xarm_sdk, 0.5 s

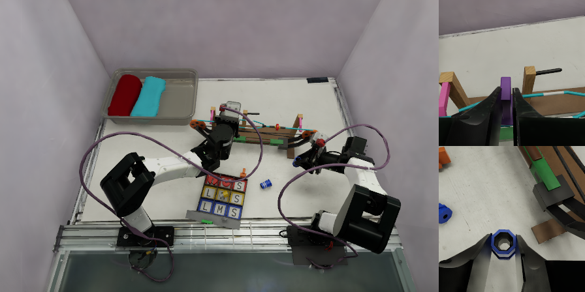R 256 -261 108, 49 78 -38, 85 -53 2, 24. L 377 -11 222, 97 -23 -5, -23 -97 0, 10. Camera -172 23 944, 51 2 -86, 0 -100 -2
right.set_servo_cartesian([255.7, -261.4, 108.2, 177.2, -67.8, 60.7])
right.set_gripper_position(247)
left.set_servo_cartesian([376.8, -10.6, 221.6, 174.6, -87.3, -7.9])
left.set_gripper_position(103)

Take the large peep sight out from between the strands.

right.set_servo_cartesian([254.6, -267.4, 60.0, 178.5, -68.4, 57.7])
right.set_gripper_position(0)
left.set_gripper_position(0)
